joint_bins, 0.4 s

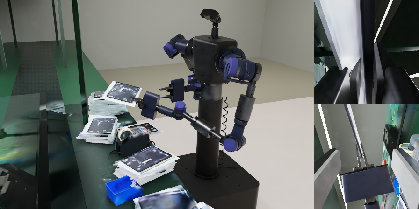R joints 61 -91 -132 -110 67 -44 5, 247 -131 304, 98 18 0, 0 0 -100, 46. L joints 77 87 -49 -102 -118 -18 19, 487 -9 332, 72 -66 21, -15 15 98, 8. Camera 936 1677 930, -32 -88 -34, -94 34 0

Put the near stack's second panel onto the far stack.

128 128 128 128 128 128 128 129 130 141 149 123 112 68 161 0
